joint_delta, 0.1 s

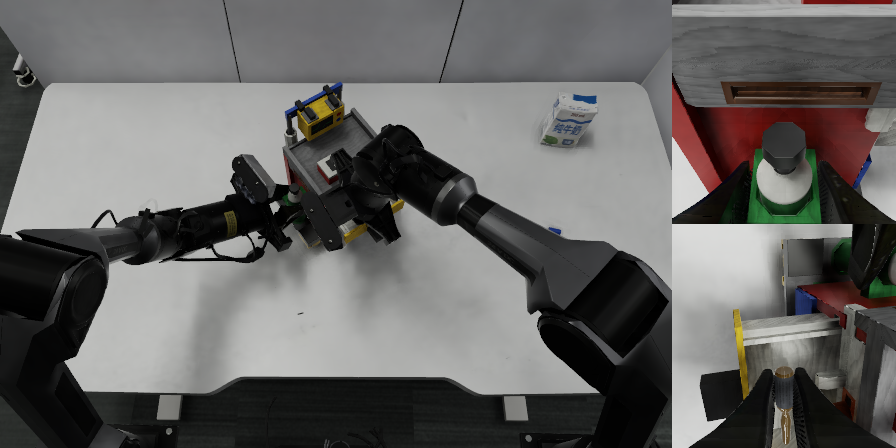R joints 44 113 -94 -6 61 -80, 340 -6 141, 20 14 -97, 80 55 25, 9. L joints -14 108 -44 59 -41 -24, 379 87 96, 50 -71 -49, -82 -58 -1, 32. Camera -14 16 840, 43 1 -90, 2 -100 0

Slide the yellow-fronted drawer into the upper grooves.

R495504508506484490498 L500500500500500500468
